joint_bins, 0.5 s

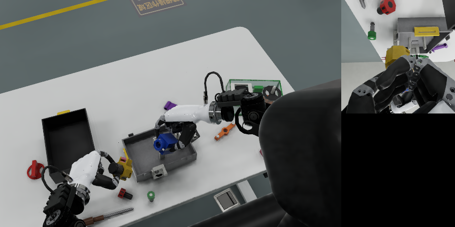R joints 35 -17 50 92 -99 38 -16, 390 11 163, -32 83 -45, 92 39 7, 40, tips -68 109 188, -75 172 205, -73 119 151, -92 124 140, -112 129 130. L joints -18 46 -42 -108 83 3 25, 380 156 146, 3 -83 -56, 100 1 3, 29, tips 49 112 185, 52 178 195, 53 126 143, 74 131 135, 94 134 126. Camera -26 173 968, 51 -22 -83, -39 -92 0

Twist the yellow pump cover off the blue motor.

128 128 128 128 128 128 128 0 128 128 128 128 128 128 128 128 128 128 128 128 128 128 128 123 129 134 137 139 120 122 0 128 128 128 128 128 128 128 128 128 128 128 128 128 128 128
